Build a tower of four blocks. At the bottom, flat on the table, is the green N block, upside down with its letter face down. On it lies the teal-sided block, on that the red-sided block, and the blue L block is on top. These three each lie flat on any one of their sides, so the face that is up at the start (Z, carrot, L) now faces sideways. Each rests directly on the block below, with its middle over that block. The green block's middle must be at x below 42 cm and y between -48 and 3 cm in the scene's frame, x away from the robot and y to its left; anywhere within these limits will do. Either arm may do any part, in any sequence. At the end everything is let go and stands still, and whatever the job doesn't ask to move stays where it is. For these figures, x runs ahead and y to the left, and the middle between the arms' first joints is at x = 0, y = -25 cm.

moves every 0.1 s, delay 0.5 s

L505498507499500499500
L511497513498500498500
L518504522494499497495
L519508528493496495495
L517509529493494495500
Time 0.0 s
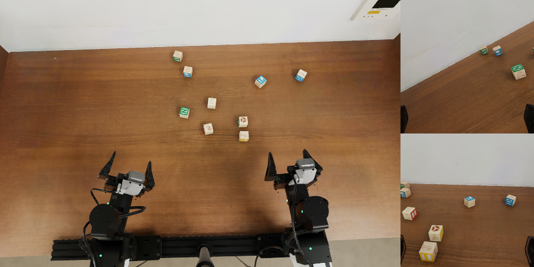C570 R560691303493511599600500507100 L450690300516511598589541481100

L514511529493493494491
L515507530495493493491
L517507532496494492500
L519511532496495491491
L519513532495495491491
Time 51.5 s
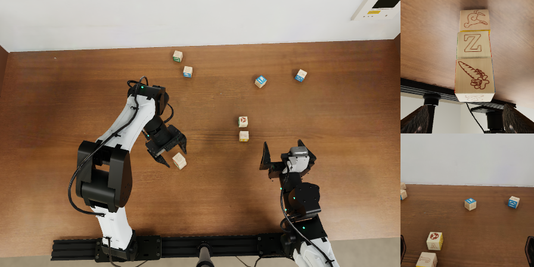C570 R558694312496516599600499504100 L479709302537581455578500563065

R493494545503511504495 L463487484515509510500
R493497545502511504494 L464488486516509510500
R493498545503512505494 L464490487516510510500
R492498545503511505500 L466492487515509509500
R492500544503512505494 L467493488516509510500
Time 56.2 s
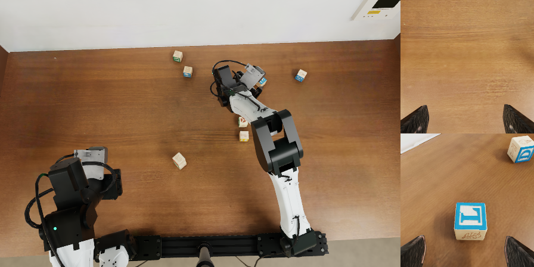C570 R551728381565550557567499425067 L434688289499583556600500503065

R509506505
R510506506
R511507506
R510506504
R507504503
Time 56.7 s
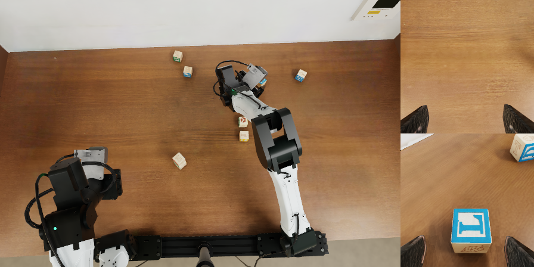C570 R554731383566550557566500424067 L434688289499583556600500503065

R505502502
R505501502
R505501502
R505501502
R505501502
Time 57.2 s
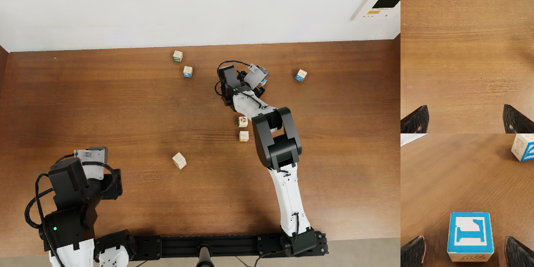C570 R556733384566549556565499424067 L434688289499583556600500503065

R503500501
hold
hold
hold
R499499500500501500460
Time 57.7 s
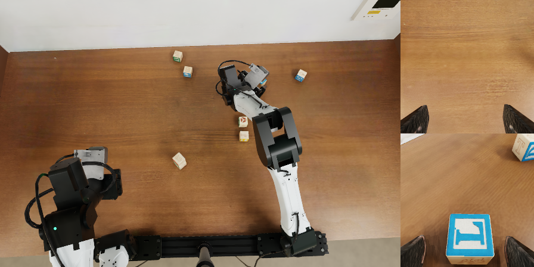C570 R556733385566550556566498425067 L434688289499583556600500503065

R500499500500501500460
R500500500500501500460
R500502498499501500470
R500503498499501500470
R500502499500501500470
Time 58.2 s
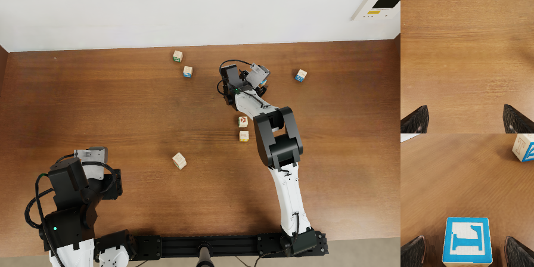C570 R557733385566551556566498425056 L434688289499583556600500503065

R498494498500500501490
R497486496499500502490
R487473485494500507490
R476459474491499512490
R467453474495499516490
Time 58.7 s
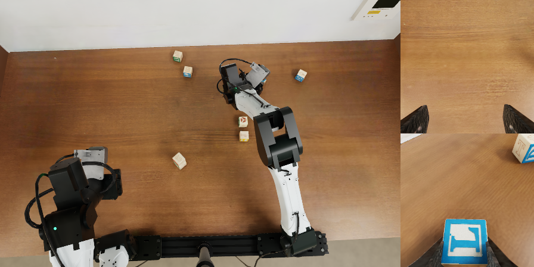C570 R557733385566551556566498425030 L434688289499583556600500503065

R458448481502499518490
R457448483504500518490
R469458489505500514490
R471464487504501513490
R471466481501501512490
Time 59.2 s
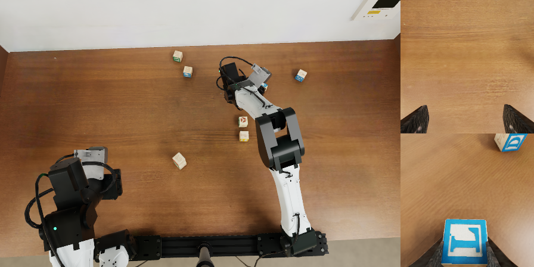C570 R557731377566561545564486425030 L434688289499583556600500503065

R466463475500501513490
R469463486504500512490
R469462485504500513490
R470464480501501513490
R466465473499500513490
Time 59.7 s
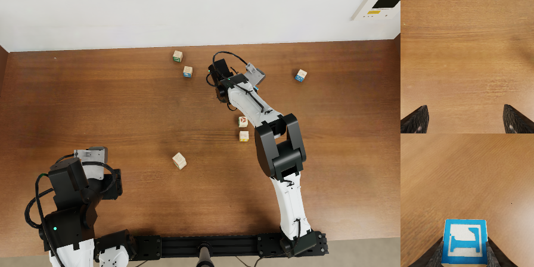C570 R545723368557572541566490425030 L434688289499583556600500503065

R470468483503500512490
R469468481502500513490
R470469476500501512490
R466468471499501513490
R470470480502500512490
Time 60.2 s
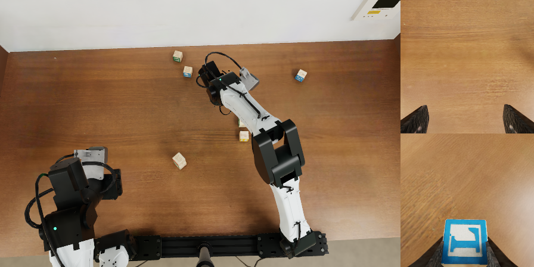C570 R536718358550580534566490425030 L434688289499583556600500503065

R470471478501500513490
R471471474499501513490
R466471469497501514490
R471473478500500513490
R470474476499500514490
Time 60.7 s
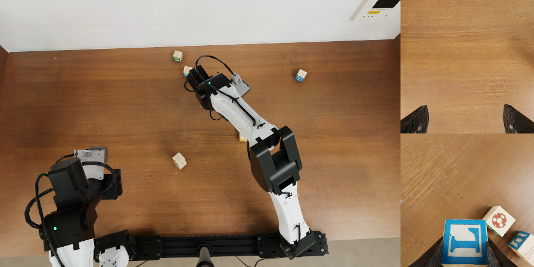C570 R525713349542586529567493426030 L434688289499583556600500503065

R471474472497501514490
R466474466495501515490
R471475475497500514490
R470476473496500516490
R470476470494501517490
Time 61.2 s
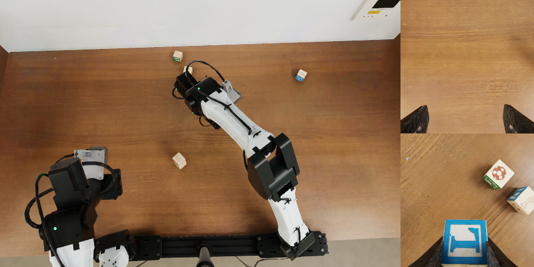C570 R515710340533591524567495426030 L434688289499583556600500503065

R468476467493500517490
R464477463491500520490
R463478462489500522490
R472479469491500518490
R474482468489499519490
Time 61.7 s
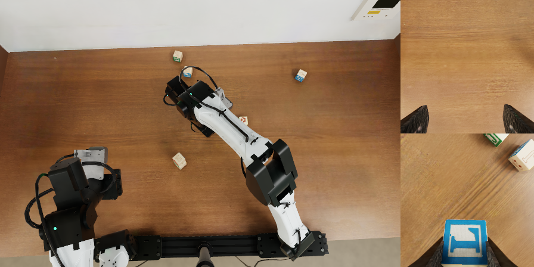C570 R505708330522596515567497426030 L434688289499583556600500503065

R474485467487499520490
R480486470489499516490
R481488471488499517490
R481489472488498518490
R484489473488498516490
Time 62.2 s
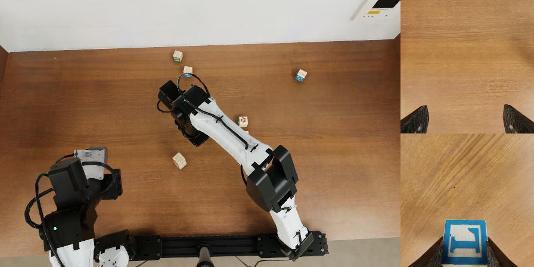C570 R494706320503600503566500425030 L434688289499583556600500503065

R486488475488498516490
R488487479489498516490
R490487481490498516490
R492486483492498515490
R494486485493498514490
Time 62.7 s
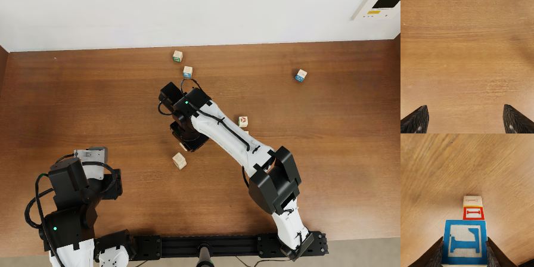C570 R487706313486598490566501425030 L434688289499583556600499503065

R494486485493498514490
R494486485492498514490
R495486486494498512490
R497485489496498510490
R499485490498498508490
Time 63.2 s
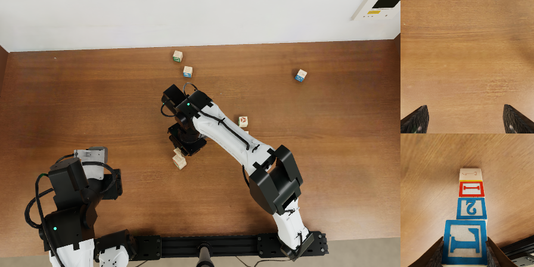C570 R482707308473594478566501425030 L434688289499583556600499503065

R500485492499498506490
R501485493500498506490
R501485494500498505490
R501485494500498505490
R501487495500499504490
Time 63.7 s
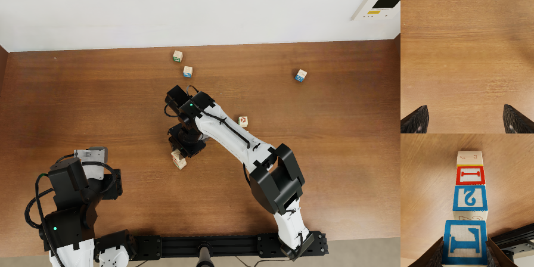C570 R480708306465589471566501424030 L434688289499583556600499503065

R501492496
R501498497
R501502498
R501503499
hold
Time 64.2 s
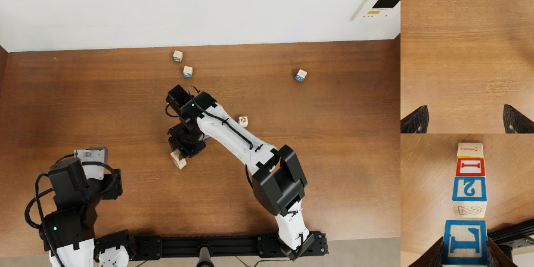C570 R480705305462588470566504425030 L434688289499583556600499503065

hold
hold
R501504502500499500490
R501507503500498500490
R501510503
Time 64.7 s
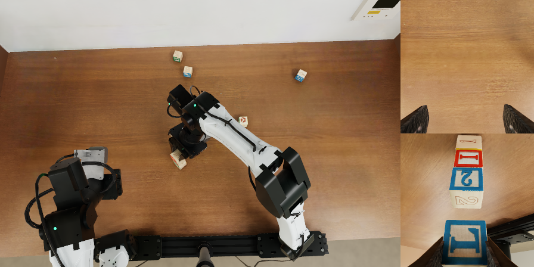C570 R480704304460587470567505426030 L434688289499583556600499503065

R500513501499498498490
R499515501498499498490
R499515501498499498490
R499517501497500497490
R499519501497500497490
R499519501497500497490
R499516501497500497490
R499515501498500497490
